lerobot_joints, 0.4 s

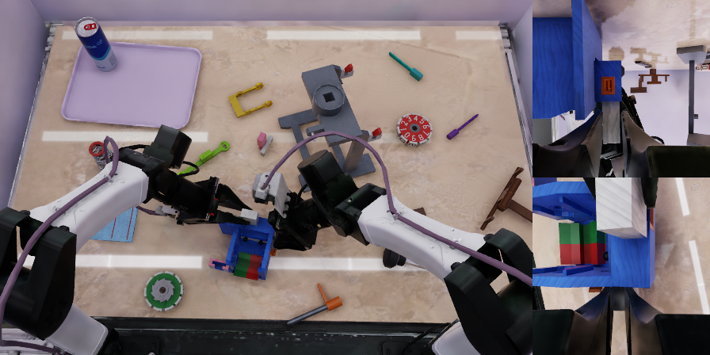R joints 39 97 53 -15 -38 -22, 214 -12 47, -7 74 -67, 93 -19 -31, 10. L joints -22 99 58 -39 44 -103, 249 57 89, -14 -69 -71, 98 -20 0, 16. Camera 1 -10 907, 37 3 -93, 2 -100 -2
{"right_j1.pos": 39.2, "right_j2.pos": 97.0, "right_j3.pos": 52.9, "right_j4.pos": -15.0, "right_j5.pos": -38.1, "right_j6.pos": -21.8, "right_grip.pos": 11, "left_j1.pos": -21.5, "left_j2.pos": 99.2, "left_j3.pos": 57.5, "left_j4.pos": -38.9, "left_j5.pos": 44.5, "left_j6.pos": -102.5, "left_grip.pos": 19}

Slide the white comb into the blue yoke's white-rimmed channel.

{"right_j1.pos": 39.2, "right_j2.pos": 97.0, "right_j3.pos": 52.9, "right_j4.pos": -14.8, "right_j5.pos": -38.1, "right_j6.pos": -21.8, "right_grip.pos": 29, "left_j1.pos": -21.5, "left_j2.pos": 99.2, "left_j3.pos": 57.5, "left_j4.pos": -38.9, "left_j5.pos": 44.6, "left_j6.pos": -102.5, "left_grip.pos": 48}
